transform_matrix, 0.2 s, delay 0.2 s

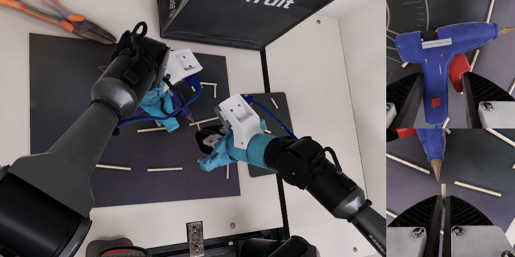R 267 -157 67, 34 20 -92, 49 -87 -1, 3. L 334 -44 58, -1 -37 -93, -89 -42 18, 45. Camera 153 195 720, 17 -44 -88, -9 -90 43
right matrix: 0.803 0.492 0.337 0.267 0.451 -0.871 0.196 -0.157 0.390 -0.005 -0.921 0.067; gripper: 0.003
left matrix: 0.463 -0.886 -0.013 0.334 -0.824 -0.424 -0.375 -0.044 0.327 0.184 -0.927 0.058; gripper: 0.045

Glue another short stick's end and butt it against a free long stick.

right matrix: 0.929 0.344 0.138 0.272 0.337 -0.939 0.074 -0.209 0.155 -0.022 -0.988 0.061; gripper: 0.000
left matrix: 0.463 -0.886 -0.013 0.335 -0.824 -0.425 -0.375 -0.044 0.327 0.185 -0.927 0.058; gripper: 0.000
